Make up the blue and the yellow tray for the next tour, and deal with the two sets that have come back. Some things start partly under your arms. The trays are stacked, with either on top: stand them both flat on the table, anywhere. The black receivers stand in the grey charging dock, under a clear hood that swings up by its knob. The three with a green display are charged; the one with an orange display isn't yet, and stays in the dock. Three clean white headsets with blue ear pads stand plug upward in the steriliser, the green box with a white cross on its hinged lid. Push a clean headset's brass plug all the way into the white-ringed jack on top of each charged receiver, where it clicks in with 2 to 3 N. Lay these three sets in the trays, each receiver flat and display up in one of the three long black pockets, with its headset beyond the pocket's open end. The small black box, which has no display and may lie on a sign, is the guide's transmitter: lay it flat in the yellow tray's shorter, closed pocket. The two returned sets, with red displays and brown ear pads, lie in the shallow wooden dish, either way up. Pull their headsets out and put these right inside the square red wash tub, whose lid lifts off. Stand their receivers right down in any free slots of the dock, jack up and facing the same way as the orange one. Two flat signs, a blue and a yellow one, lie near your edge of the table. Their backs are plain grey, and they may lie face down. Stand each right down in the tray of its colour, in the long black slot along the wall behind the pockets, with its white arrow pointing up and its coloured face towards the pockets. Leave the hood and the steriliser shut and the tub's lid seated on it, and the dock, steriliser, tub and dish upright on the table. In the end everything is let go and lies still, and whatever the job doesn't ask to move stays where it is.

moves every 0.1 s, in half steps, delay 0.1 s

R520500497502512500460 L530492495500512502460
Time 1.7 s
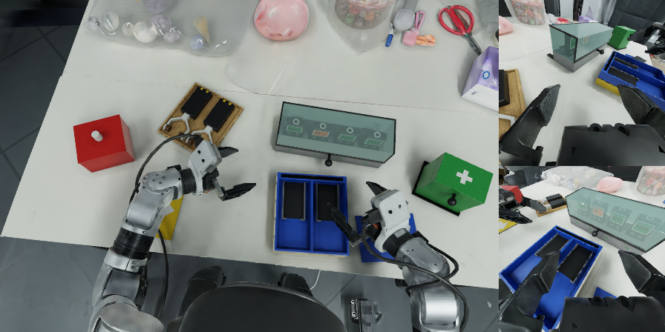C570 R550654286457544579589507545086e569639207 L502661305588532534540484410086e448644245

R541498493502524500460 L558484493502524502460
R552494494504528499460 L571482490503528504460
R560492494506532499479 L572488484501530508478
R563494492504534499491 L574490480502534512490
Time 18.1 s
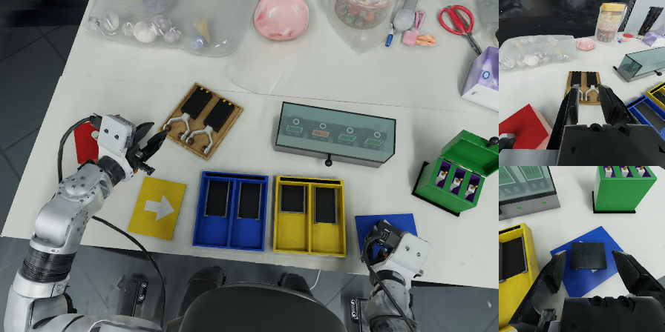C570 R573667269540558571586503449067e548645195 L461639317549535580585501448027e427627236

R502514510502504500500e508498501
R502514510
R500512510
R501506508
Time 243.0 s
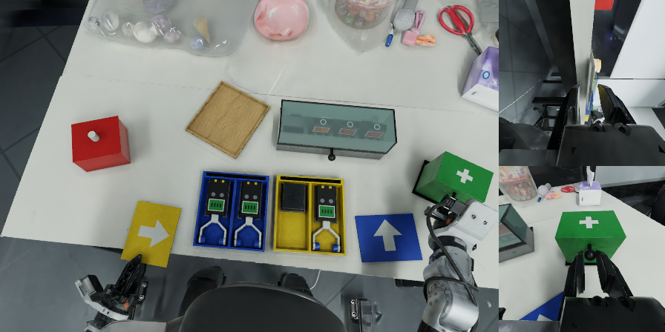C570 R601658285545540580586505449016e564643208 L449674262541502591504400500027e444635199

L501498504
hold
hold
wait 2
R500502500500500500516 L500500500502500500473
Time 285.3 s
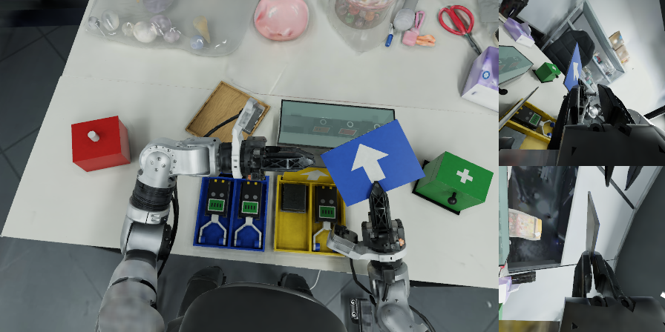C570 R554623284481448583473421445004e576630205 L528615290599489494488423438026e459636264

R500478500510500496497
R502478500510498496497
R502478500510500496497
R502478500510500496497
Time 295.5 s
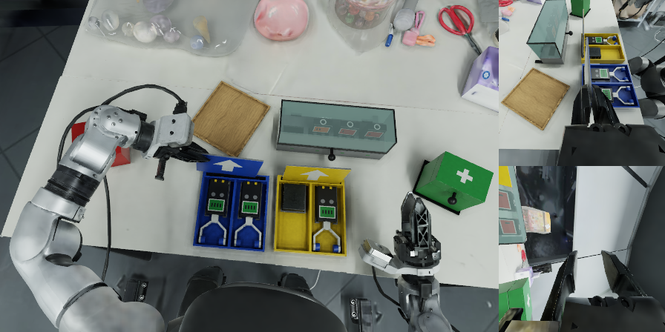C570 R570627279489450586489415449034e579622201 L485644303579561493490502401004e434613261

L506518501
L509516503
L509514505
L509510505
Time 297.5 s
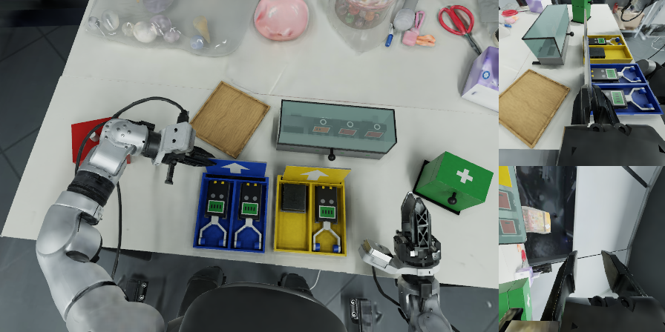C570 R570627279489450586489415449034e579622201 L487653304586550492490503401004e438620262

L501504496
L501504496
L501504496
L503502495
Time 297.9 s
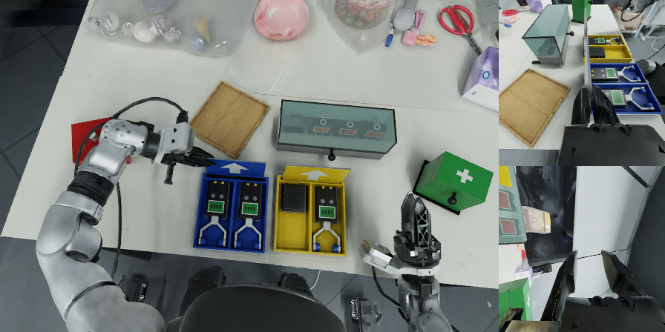C570 R570627279489450586489415449034e579622201 L487653304586550492490503401004e438620262

L503500495
L501500496
hold
hold
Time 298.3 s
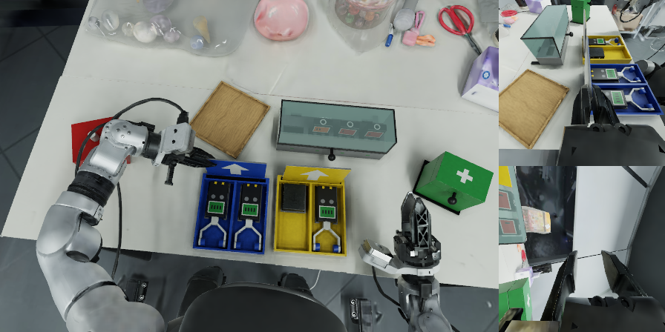C570 R570627279489450586489415449034e579622201 L487653304586549492489502401004e438620262

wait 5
L498492502
L500482502
L500472502
L503466504
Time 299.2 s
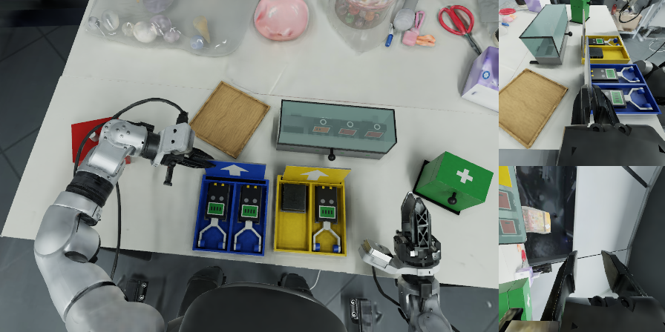C570 R570627279489450586489415449034e579622201 L487653303586550491489501401004e437619262

L503464506
L505464505
L493462495504498513497
L483462485505498530497
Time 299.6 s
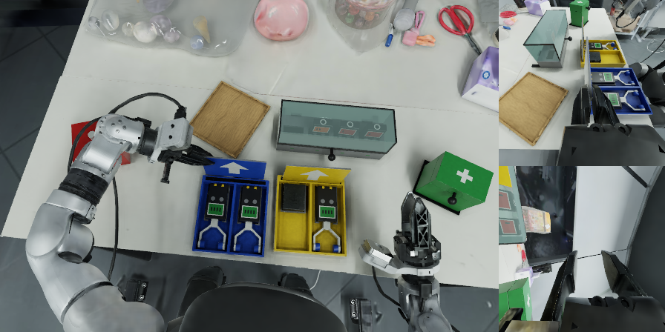C570 R570627279489450586489415449034e579622201 L487648302585551490489500401004e436617261

L490474487504498524497
L503490493502500510497
L503498504
L501496508
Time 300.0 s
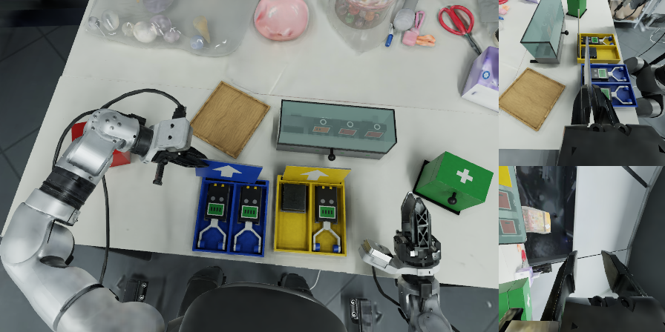C570 R570627279489450586489415449034e579622201 L485644300579560490488499401004e433611259

L499496508
L499496508
L499498506
L499498506
L499498504
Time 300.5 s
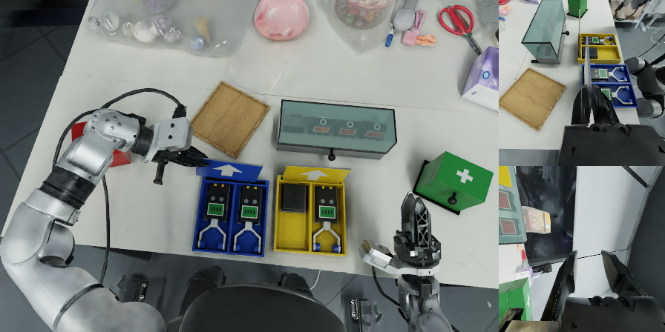C570 R570627279489450586489415449034e579622201 L485644300579560491489500401004e433611259

L499498504
hold
hold
hold
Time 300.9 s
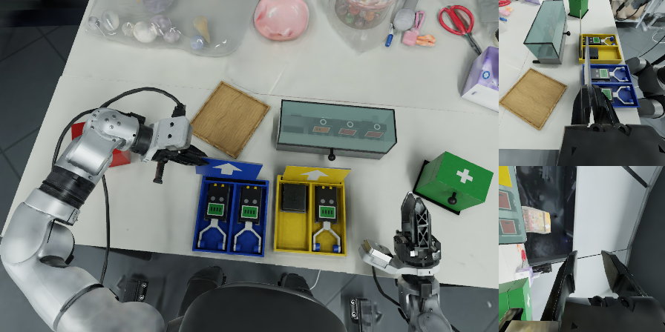C570 R570627279489450586489415449034e579622201 L485644301579560492489501401004e433611260

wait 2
L502506498
L504514497
L503518495
L503524493
L503526495
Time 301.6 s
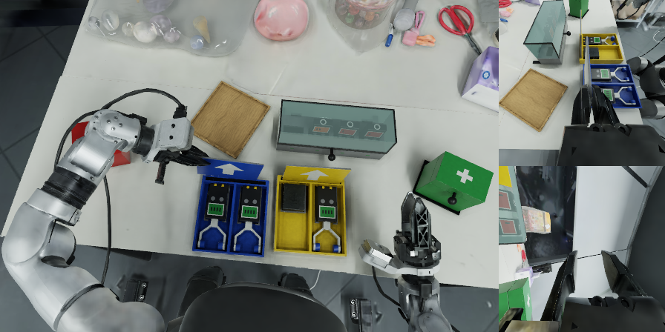C570 R570627279489450586489415449034e579622201 L485645301580560493489502401004e433612260

L505526495
L506520499
L504516501
L507512503
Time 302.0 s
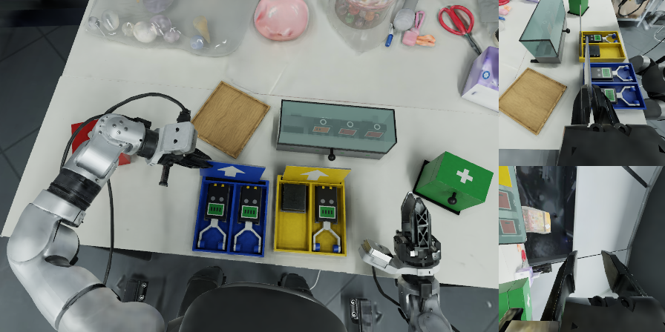C570 R570627279489450586489415449034e579622201 L486648301580560492489502401004e433613260

L507510505
L512512502
L516516497
L517514495
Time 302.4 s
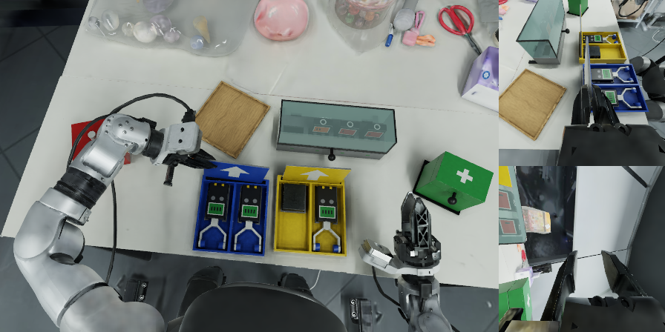C570 R570627279489450586489415449034e579622201 L488649301580560492489501401004e435614261

L521512492
L513514494499502496497
L503514495499502492497
L493516497498502488497
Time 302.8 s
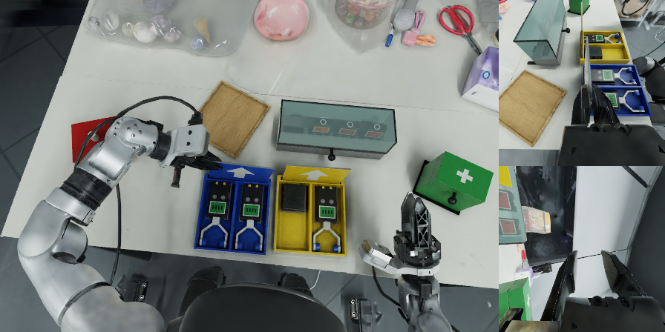C570 R570627279489450586489415449034e579622201 L491651301580559493489502401004e435615261

L489514498498500486497
L491512497498500488497
L491512497496500488497
L491514497496500490497
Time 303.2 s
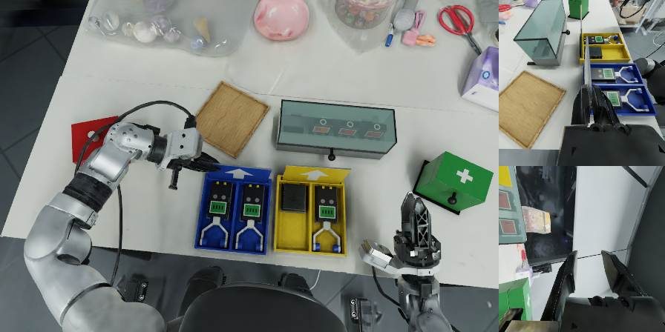C570 R570627279489450586489415449034e579622201 L489653301584554492489503401004e436618260

L489514498496500488497
L491514497497500492497
L493510497
L495508497
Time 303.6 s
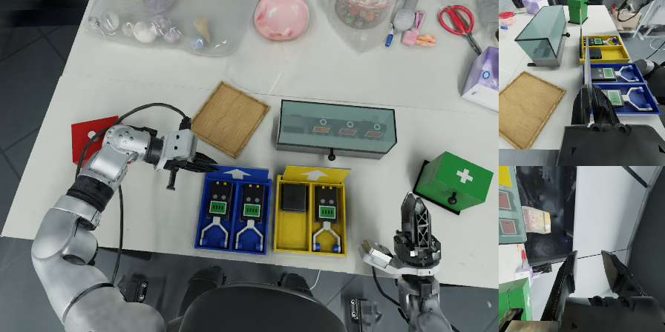C570 R570627279489450586489415449034e579622201 L488654301587549491488504401004e437620260

L497508496
L497508496
L497506496
L497508494
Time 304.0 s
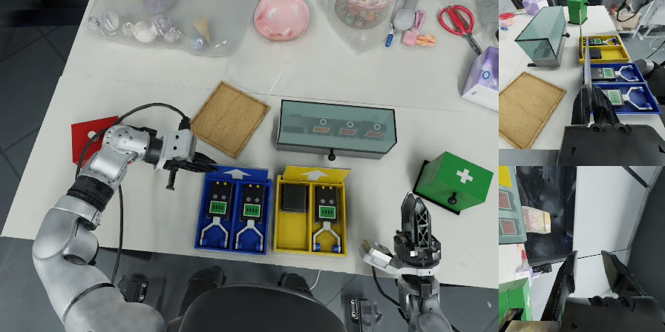C570 R570627279489450586489415449034e579622201 L488654301587549491488504401004e437621260

L497506496
L497506496
L497506496
L497506496
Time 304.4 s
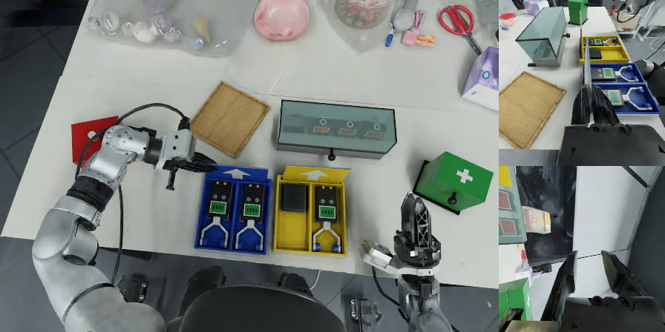C570 R570627279489450586489415449034e579622201 L488654301587548491488503401004e437621260

L499506496
L499506496
L499506496
L499506496
L499504496
L499504496
L499504496
L500504498
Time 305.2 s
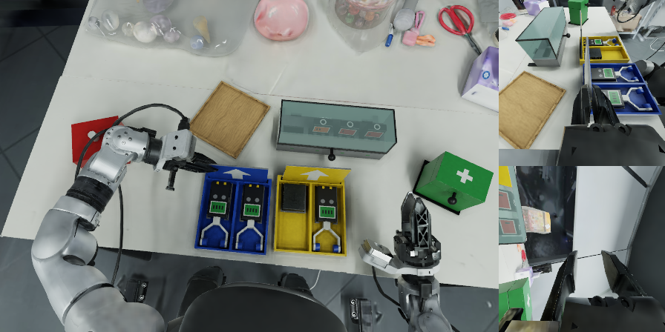C570 R570627279489450586489415449034e579622201 L488654301587548492488503401004e436621260

L500504498
L500504498
L500504498
L500504498
L500504498
L500504498498500500523
L500504498498500500523
L502494502504500497516
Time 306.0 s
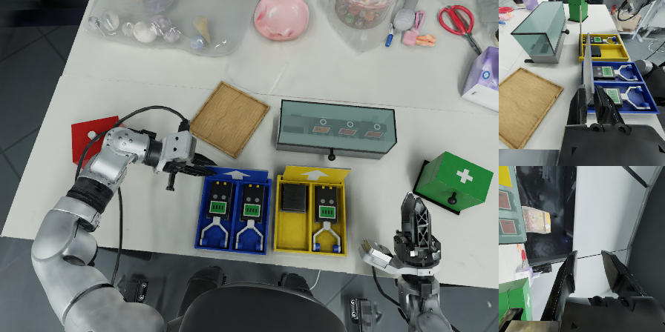C570 R570627279489450586489415449034e579622201 L487656300586550491489500401017e436621260

L505486507506502497500
L505488505506502497500
L503490506
L501494504
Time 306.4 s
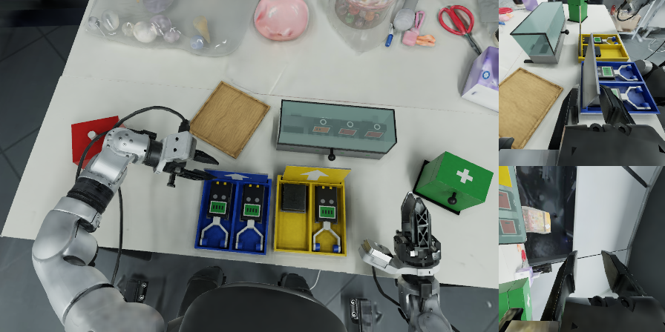C570 R570627279489450586489415449034e579622201 L488656301587549491489501401025e436621260

L476474504
L452454506
L435434509500492498500
L429426510499486496500
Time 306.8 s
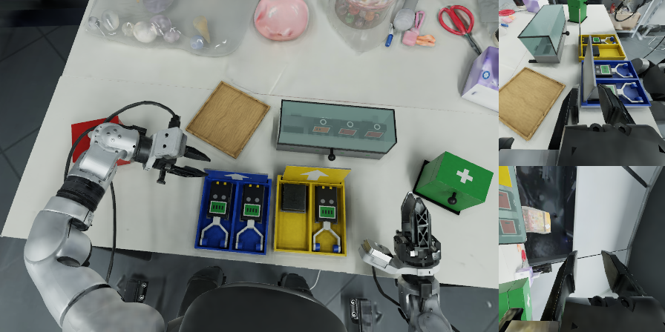C570 R570627279489450586489415449034e579622201 L482651301586550491489502401025e434618259

L425422510499482494500
L424424508499482492500
L450450506499486494500
L476476504499492496500
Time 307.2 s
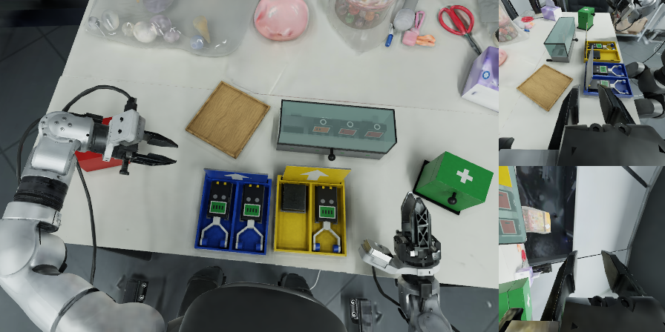C570 R570627279489450586489415449034e579622201 L469638303587549500498503400025e430611256

L496494499
hold
hold
hold
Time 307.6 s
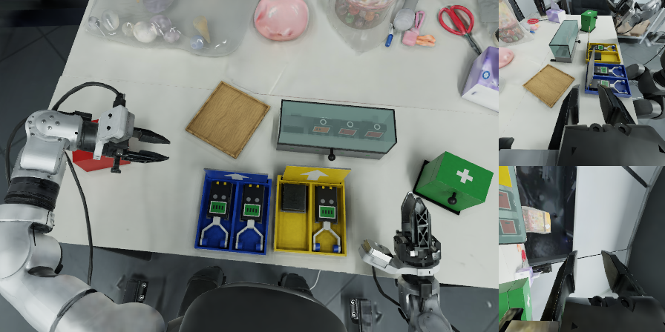C570 R570627279489450586489415449034e579622201 L468636304588548501500503400025e430610255

hold
hold
hold
hold
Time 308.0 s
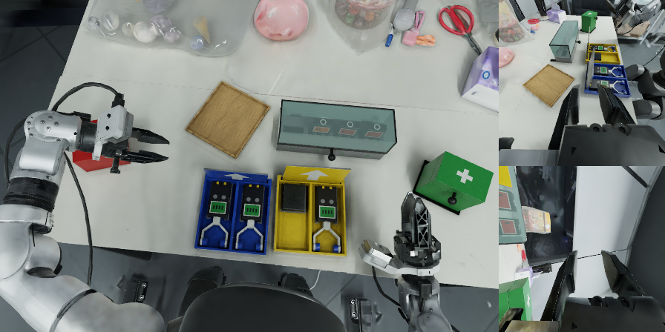C570 R570627279489450586489415449034e579622201 L468636303588548502500503400025e430610255

hold
hold
hold
hold
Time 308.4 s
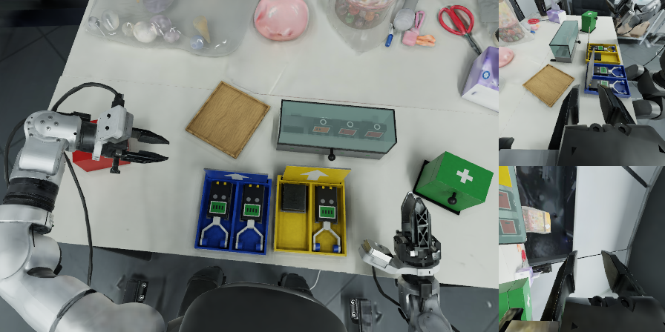C570 R570627279489450586489415449034e579622201 L468636303588548502500503400025e429610255

hold
hold
hold
hold
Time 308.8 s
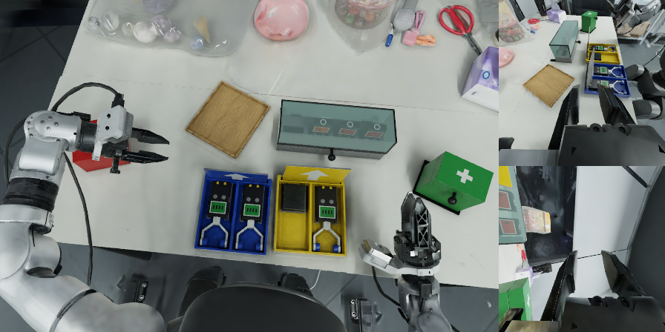C570 R570627279489450586489415449034e579622201 L468636303588548502500503400025e429610255

hold
hold
hold
hold
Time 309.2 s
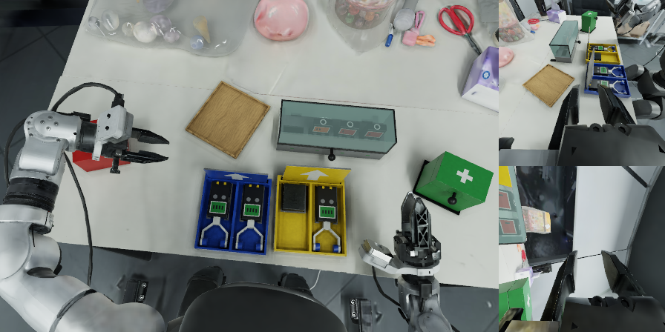C570 R570627279489450586489415449034e579622201 L468636303588548502500503400025e429610255

done
